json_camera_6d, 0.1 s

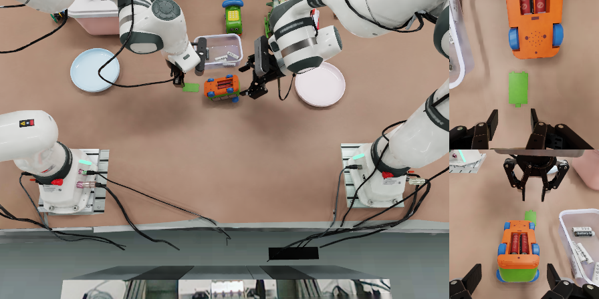R 55 -233 1042, -72 19 67, -1 -96 27, 89. L -154 -259 1087, -1 26 97, -7 96 -26, 49. Camera 1030, -1 -28 -96
{"right": {"position": [0.055, -0.233, 1.042], "rotation": [-0.694, -0.189, -0.695, -0.006, -0.963, 0.268], "gripper": 0.089}, "left": {"position": [-0.154, -0.259, 1.087], "rotation": [0.998, 0.067, -0.003, -0.065, 0.963, -0.261], "gripper": 0.049}}

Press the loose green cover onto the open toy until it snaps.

{"right": {"position": [0.031, -0.226, 1.080], "rotation": [-0.700, -0.196, -0.687, -0.008, -0.959, 0.282], "gripper": 0.089}, "left": {"position": [-0.147, -0.247, 1.117], "rotation": [0.997, 0.075, -0.033, -0.082, 0.956, -0.283], "gripper": 0.049}}
